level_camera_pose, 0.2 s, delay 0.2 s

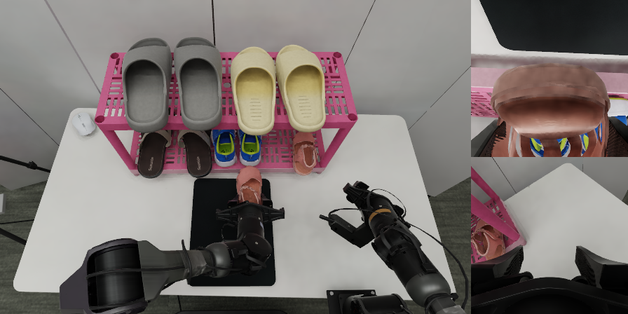R 343 693 257, 22 70 68, 83 23 -51, 71. L 47 744 261, 4 67 74, -100 6 0, 58. Camera 866, 1 89 46, 100 -1 0
R586673314522570568583523449071 L512686315504567574400506500058

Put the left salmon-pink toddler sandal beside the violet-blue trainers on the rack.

R587672313524569568581524447072 L524682322515565574401506514018
